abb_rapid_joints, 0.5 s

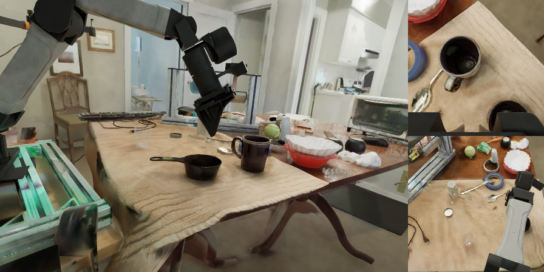R joints -17 126 113 -47 6 19, 489 -157 102, 45 -25 -86, -60 -79 -9, 21. Camera 204 -655 232, 45 86 -25, 89 -45 8
MoveAbsJ [-17.5,125.6,113.3,-47.2,6.0,19.3], vmax, fine, tool0;
g_MoveTo 20.7;

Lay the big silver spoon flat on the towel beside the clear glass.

MoveAbsJ [-7.8,132.4,118.9,-40.1,23.7,50.9], vmax, fine, tool0;
g_MoveTo 24.1;
